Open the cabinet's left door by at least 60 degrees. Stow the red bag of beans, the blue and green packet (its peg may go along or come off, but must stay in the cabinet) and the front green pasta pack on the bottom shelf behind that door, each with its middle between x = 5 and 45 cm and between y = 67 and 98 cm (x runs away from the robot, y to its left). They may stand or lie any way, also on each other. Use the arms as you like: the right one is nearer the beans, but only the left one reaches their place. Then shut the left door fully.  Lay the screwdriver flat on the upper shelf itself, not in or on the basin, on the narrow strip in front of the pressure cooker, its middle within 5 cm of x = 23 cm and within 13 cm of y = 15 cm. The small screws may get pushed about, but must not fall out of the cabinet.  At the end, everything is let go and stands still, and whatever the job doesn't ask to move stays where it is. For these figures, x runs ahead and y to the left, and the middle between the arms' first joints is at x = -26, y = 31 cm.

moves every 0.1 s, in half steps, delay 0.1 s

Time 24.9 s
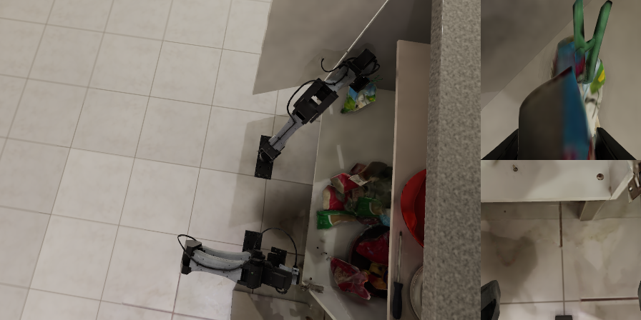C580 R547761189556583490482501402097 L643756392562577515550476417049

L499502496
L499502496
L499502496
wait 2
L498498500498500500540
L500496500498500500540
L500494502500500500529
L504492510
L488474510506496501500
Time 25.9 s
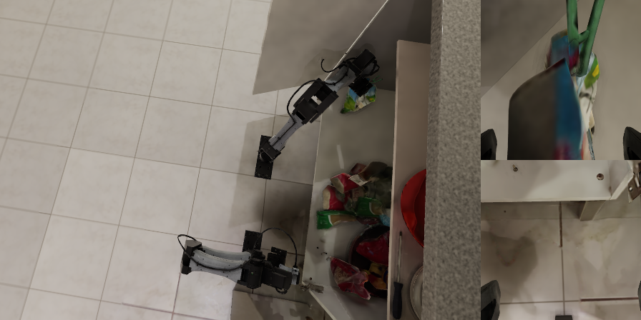C580 R547761189556583490482501402097 L643756390562578512549474417087

L473456507506496501500
L454426502508496499500
L438396502511496496500
L430392483518502497500
L429406463520510501500
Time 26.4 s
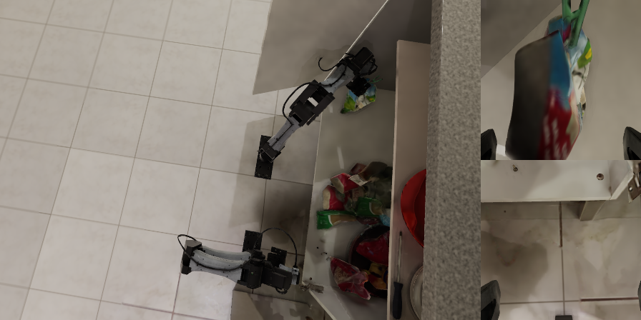C580 R547761189556583490482501402097 L636749386560580509550472418087

L430436423522520508500
L430456398524526512500
L429464382527530514500
L435466377531532515500
L437470381533530515500
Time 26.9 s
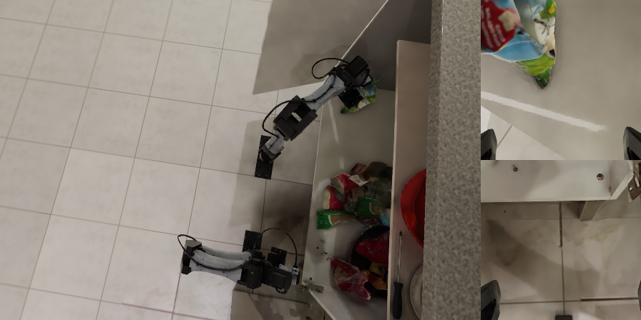C580 R547761189556583490482501402097 L620739364557582505539478410087

L437476383531528515500
L443484382529522513500
L448488385528518511500
L454496386524512510500
L461500389522504508500
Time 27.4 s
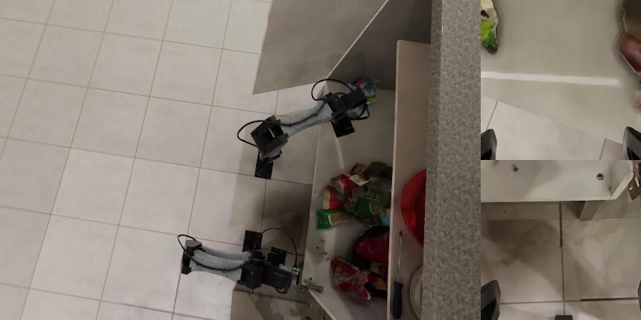C580 R547761189556583490482501402097 L609735332552586500516490402087

L469506388519496505500
L473508389516490501500
L478510392514484500505
L484510393513480496505
L490512392511478494500
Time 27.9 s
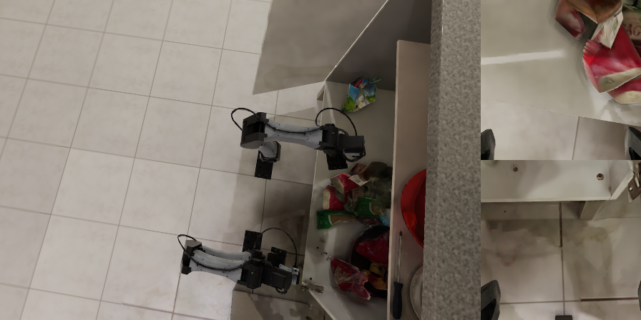C580 R547761189556583491482501402097 L603737298548588496501495400091

L496514391511476492500
L502514390510476490500
L507502385509476484500
L518492379507478479505
L521492375504480477505
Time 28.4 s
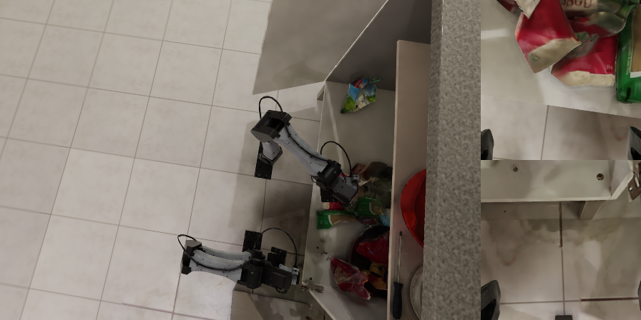C580 R547761189556583491482501402097 L596744268543590500499500400093

L526508380503480479500
L529522382501482480500
L536548392498484478500
L539568398498486478500
L538584427501488482500
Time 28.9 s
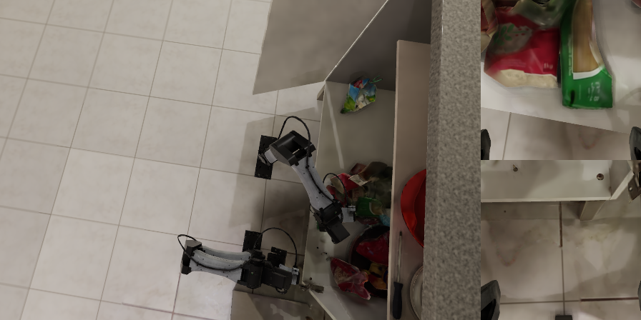C580 R547761189556583491482501402097 L596755242545589502503501400096

L536588447503490481500
L531566477503492481500
L520556501508494485500
L516530511510494486500
L518512509510494486500
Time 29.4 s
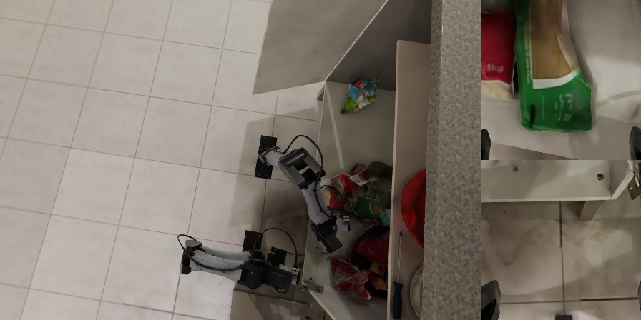C580 R547761189556583491482501402097 L599772233547588501505498400096

L517500507508496485500
L517498507508496485500
L517498507508496485500
L517498507508496486500
L515500508508496488500
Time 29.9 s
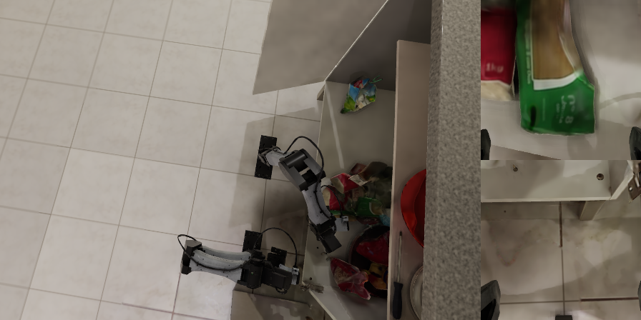C580 R547761189556583491482501402097 L599772233548588502506499400096

L513498506507498491500
L511496502503498491500
L508494499
L502498502
hold
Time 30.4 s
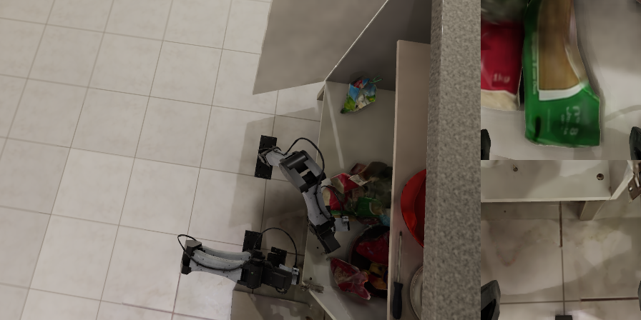C580 R547761189556583491482501402097 L601772234552585505507502400096

hold
hold
L496522503
L493544507500502502500
L490564512
L489578516505504505500
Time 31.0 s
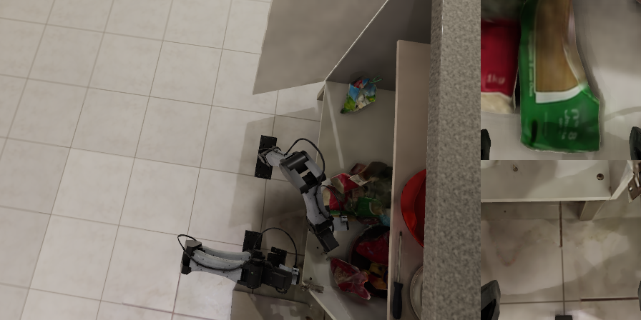C580 R547761189556583491482501402097 L601776234554584504508500400096

L490564514503504504500
L492548512503504504500
L495536505503504504500
L496534501503504504500
L494534503505504505500
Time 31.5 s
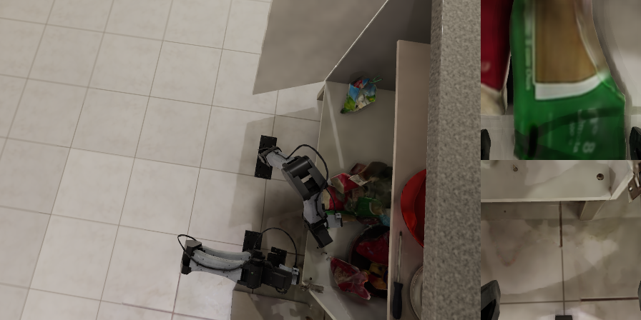C580 R547761189556583491482501402097 L600787235554584504508500400096

L494534503505504505500
L499518496503504504500
L502504489
L502498489
L502498489
